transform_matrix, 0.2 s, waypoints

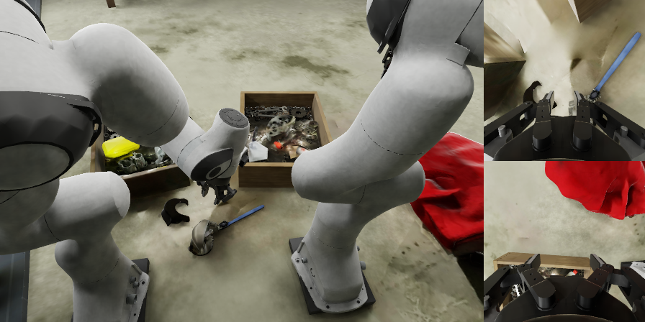R 366 -572 326, 1 0 -100, -100 9 -1, 85. L 198 10 98, 13 22 -97, -62 -75 -25, 35. Camera -356 -4 794, 70 -10 -71, -14 -99 0
right matrix: -0.090 -0.996 0.015 0.366 -0.996 0.090 0.002 -0.572 -0.004 -0.014 -1.000 0.326; gripper: 0.085
left matrix: 0.776 -0.616 0.133 0.198 -0.629 -0.747 0.216 0.010 -0.034 -0.251 -0.967 0.098; gripper: 0.035

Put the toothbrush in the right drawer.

right matrix: -0.083 -0.996 0.005 0.371 -0.997 0.083 -0.002 -0.578 0.002 -0.005 -1.000 0.322
left matrix: 0.623 -0.780 0.059 0.179 -0.781 -0.616 0.108 -0.027 -0.048 -0.113 -0.992 0.090
